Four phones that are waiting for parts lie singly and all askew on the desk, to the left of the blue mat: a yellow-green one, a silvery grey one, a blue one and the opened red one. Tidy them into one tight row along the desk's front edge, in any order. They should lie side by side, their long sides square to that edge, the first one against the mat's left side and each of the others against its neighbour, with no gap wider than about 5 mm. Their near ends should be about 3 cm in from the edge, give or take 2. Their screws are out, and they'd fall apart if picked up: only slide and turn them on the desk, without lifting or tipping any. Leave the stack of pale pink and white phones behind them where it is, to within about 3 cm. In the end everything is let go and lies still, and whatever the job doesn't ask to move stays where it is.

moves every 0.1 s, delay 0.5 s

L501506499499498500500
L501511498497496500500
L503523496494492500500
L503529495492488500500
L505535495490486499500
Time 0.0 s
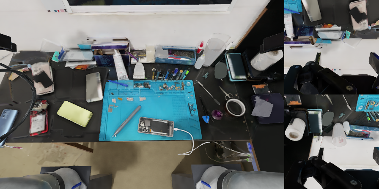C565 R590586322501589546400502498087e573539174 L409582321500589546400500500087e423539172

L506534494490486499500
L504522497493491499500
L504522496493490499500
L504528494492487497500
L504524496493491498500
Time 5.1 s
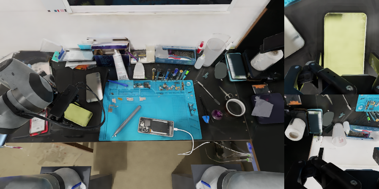C565 R590586322501589546400502498087e573539174 L422680308524597490460500408087e422517260

L503498497500505500485
L506499494500510500488
L508499493500514500488
L510499491499516500488
L510499490499518500490
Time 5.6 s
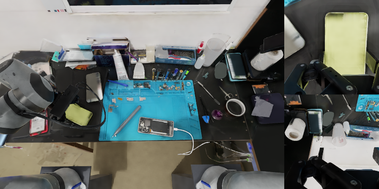C565 R590586322501589546400502498087e573539174 L423680308524597490459501409074e422517261

L511499489500519500490
L511499489500518500490
L510499490500518500490
L510499491500519500490
L511499492499519500490
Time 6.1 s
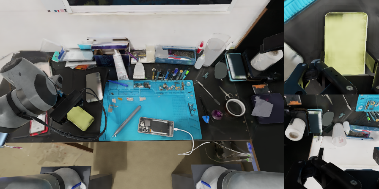C565 R590586322501589546400502498087e573539174 L427680305521597484437500422074e423516260

L512499492499518501490
L512499496500518501490
L513499497500519500490
L513499500500518500490
L512499502500515500490
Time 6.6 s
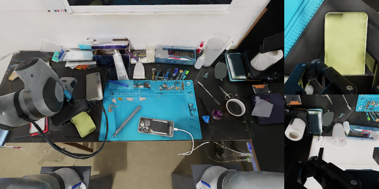C565 R590586322501589546400502498087e573539174 L432680300514597478414501449074e425516258

L509499503499511500490
L507500502499508500490
L506500503500508500490
L507500502500508501490
L506500502500507501490
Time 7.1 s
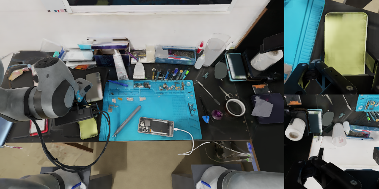C565 R590586322501589546400502498087e573539174 L439680299506597475402501479073e428516258

L505500503500506501490
L505500502500505500490
L503500502
L502500501
hold
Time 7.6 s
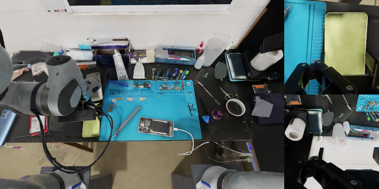C565 R590586322501589546400502498087e573539174 L443680300502597474400500494073e429516259

hold
hold
hold
hold
hold
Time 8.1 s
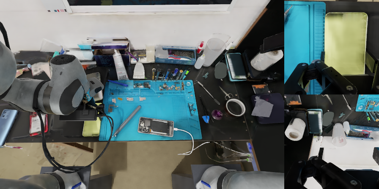C565 R590586322501589546400502498087e573539174 L444680301501597474400501499073e429517259

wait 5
L502499500500500500514
L502499500500500500508
L501494500500500500508
L498489499
L486482499499499500506
L476480499500497500506
L464485499500496500505
L461492499500497500500
L461495499499497500500
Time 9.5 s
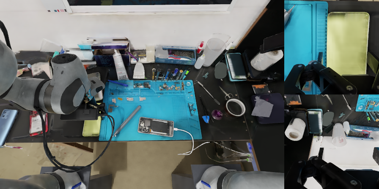C565 R590586322501589546400502498087e573539174 L444678301501597474400500498081e429516257

L476497500
L476497499500498500500
L472498499500497500500
L459498499500496500500
L473498499
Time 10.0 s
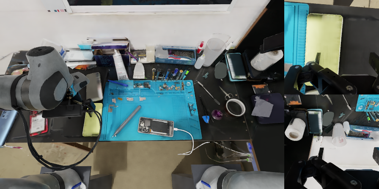C565 R590586322501589546400502498087e573539174 L429672302503596474400501491087e425514249

L477499499500499501500
L472500499500498501500
L459501499500496500500
L473501499
L477502500499498500500
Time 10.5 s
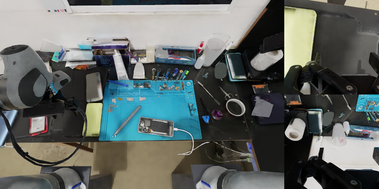C565 R590586322501589546400502498087e573539174 L415670302504597474401501486087e421514248

L473502500499497500500
L460503499500496500500
L474503498
L482504499500499500500
L483505499
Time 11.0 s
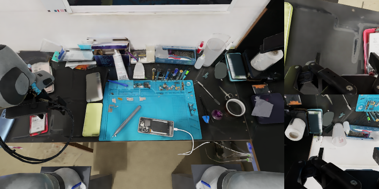C565 R590586322501589546400502498087e573539174 L401671302506597475402500480087e418514250

L476506499500498500500
L481504499
L487503499500499500500
L489503499
L489503498
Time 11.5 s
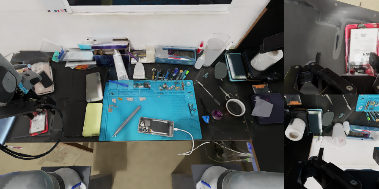C565 R590586322501589546400502498087e573539174 L390672302507597475403501475087e415515253

L493502499
L494503498500500500500
L494505498
L493507498500499500500
L495505499
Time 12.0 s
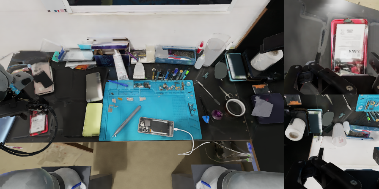C565 R590586322501589546400502498087e573539174 L383674303508597475404501473087e412516257

L497502499
L498500498
L499500498
L499500497
hold
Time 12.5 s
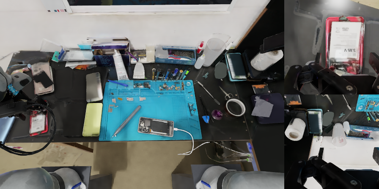C565 R590586322501589546400502498087e573539174 L381676302508596475404500472087e411517259

hold
hold
hold
hold
hold
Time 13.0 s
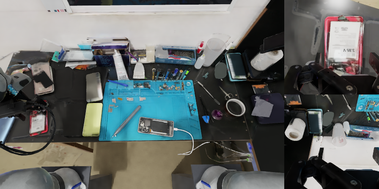C565 R590586322501589546400502498087e573539174 L380676302508596475404501472087e411518260

L499509503
L498517506
L498518505
L500512503
L501502501
hold
L501499501500500500474
L500498501500500500474
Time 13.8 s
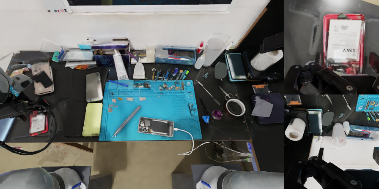C565 R590586322501589546400502498087e573539174 L380681303508596475404500472087e410519263

L505498500500501500476
L509499499500502500484
L520500498500504500484
L526500499500504501485
L533500498500505501490
